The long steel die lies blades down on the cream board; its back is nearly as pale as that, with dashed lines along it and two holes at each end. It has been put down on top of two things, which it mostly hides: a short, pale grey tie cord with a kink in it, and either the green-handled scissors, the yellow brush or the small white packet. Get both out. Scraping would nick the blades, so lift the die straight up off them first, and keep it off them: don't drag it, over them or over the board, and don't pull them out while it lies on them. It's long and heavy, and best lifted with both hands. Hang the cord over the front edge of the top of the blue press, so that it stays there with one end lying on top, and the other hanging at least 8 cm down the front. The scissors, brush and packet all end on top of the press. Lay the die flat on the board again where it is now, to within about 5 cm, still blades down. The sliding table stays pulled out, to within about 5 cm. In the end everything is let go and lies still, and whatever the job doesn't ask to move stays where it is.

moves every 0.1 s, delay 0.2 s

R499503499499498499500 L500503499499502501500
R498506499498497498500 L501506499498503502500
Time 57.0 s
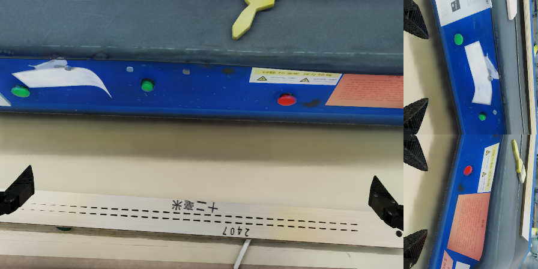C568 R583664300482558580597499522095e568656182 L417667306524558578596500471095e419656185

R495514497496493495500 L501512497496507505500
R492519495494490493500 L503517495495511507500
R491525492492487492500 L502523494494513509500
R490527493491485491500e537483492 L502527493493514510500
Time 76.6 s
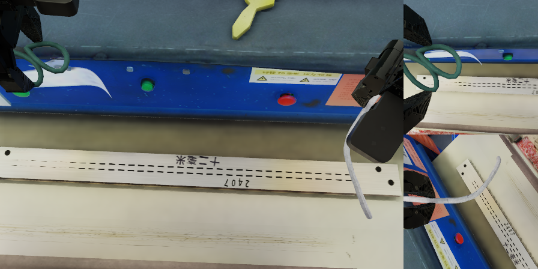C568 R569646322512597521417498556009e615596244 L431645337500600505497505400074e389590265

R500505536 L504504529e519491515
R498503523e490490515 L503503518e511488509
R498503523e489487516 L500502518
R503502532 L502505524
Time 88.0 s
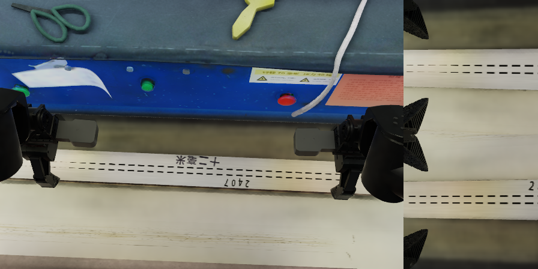C568 R576725312500600500504500600094e607616247 L418726318500600500496500400095e387612257

hold
hold
hold
hold
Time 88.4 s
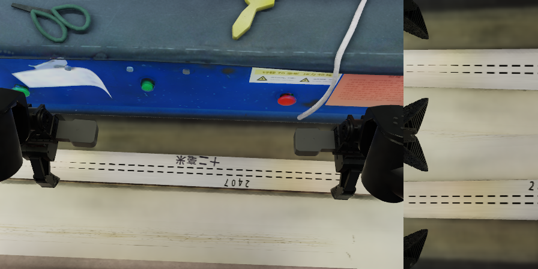C568 R576725312500600500504500600094e607616247 L418726318500600500496500400095e387612257

hold
hold
hold
hold
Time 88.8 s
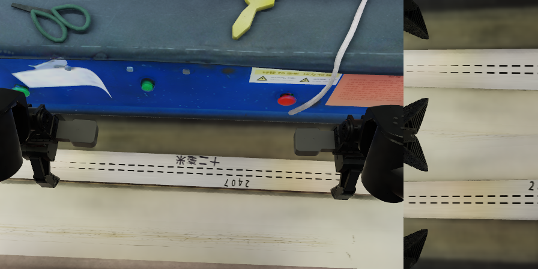C568 R576725312500600500504500600094e606617247 L418726318500600500496500400095e387612257

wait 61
R500507500 L500505500
R500513500 L500510500
R500521499 L500518500
R500526499 L500524500
R500524498 L500522498
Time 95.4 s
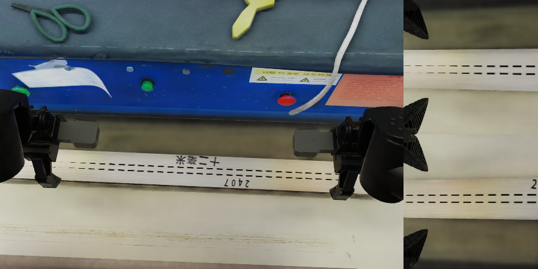C568 R576728313500600500505500600094e605618247 L418729319500600500496500400095e388614257

R499518497 L499517497
R499513498 L499513498
R499512498 L499511499
R500509498 L500508499
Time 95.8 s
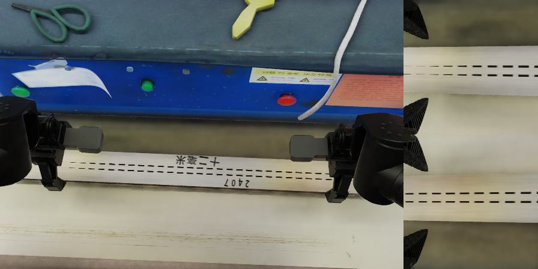C568 R576737312500600500505500600094e602622248 L418738319500600500496500400095e392618259

R500506498 L500505499
R500503499500499500460 L500502499500500500460
R500501499500499500460 L500501499500500500460
R500501500500500500460 L499501499500500500460
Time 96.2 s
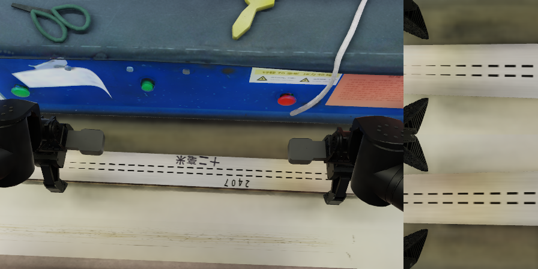C568 R576739312500600500504500600090e601623249 L418740319500600500496500400091e393619259

R501500500501500499460 L499500500500500500460
R501500500501500499460 L499500500500500500460
R500500500500500500460 L499500500500500500460
R500496500 L500496500
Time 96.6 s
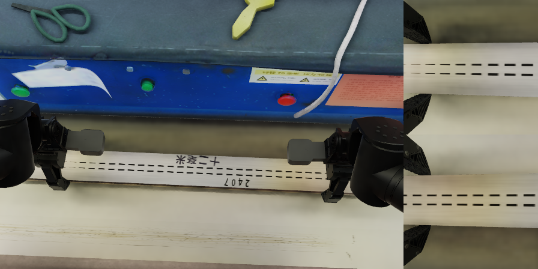C568 R576740312500600500504500600078e601623248 L419740319500600500496500400078e393619259

R501492501 L500492500
R501482500 L500482500
R501473502 L500473503
R500476495 L500475497
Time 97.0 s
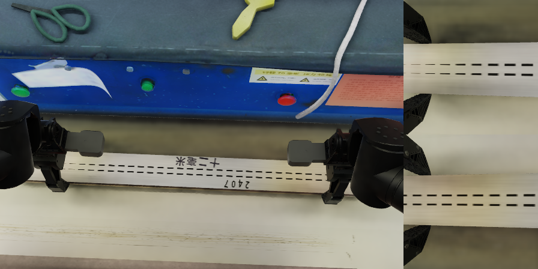C568 R576738310500600499504501600078e602623248 L418738317500600499496499400078e392618258

R500481487 L499480489
R499490475 L499490478e482496482
R499496468e516500476 L499496472501501500490e483499479
R500499476e510502482 L499499479
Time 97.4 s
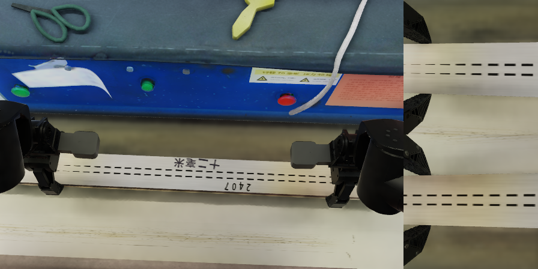C568 R575731306500600500504501600078e607619244 L418731313500600500496500400078e386614255

R499500475500501500490 L499499480
R499498471 L498497477
R499498476 L499498480
R499501478 L499501482499501500490
